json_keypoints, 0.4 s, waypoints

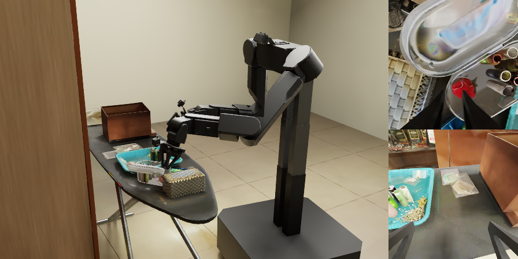R 449 -239 107, 93 -2 -36, -3 -100 -2, 99. L 598 159 87, 39 14 -91, 36 -93 1, 24. Camera 1033 1686 823, -32 -88 -34, -94 34 0
{"right": {"points": [336.6, -236.4, 150.0, 450.4, -179.3, 108.2, 446.9, -298.3, 105.9]}, "left": {"points": [551.7, 141.2, 196.4, 606.1, 138.1, 87.3, 590.2, 179.1, 87.0]}}

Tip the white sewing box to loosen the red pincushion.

{"left": {"points": [558.7, 148.3, 200.2, 612.3, 146.3, 90.7, 596.2, 186.3, 90.6]}}
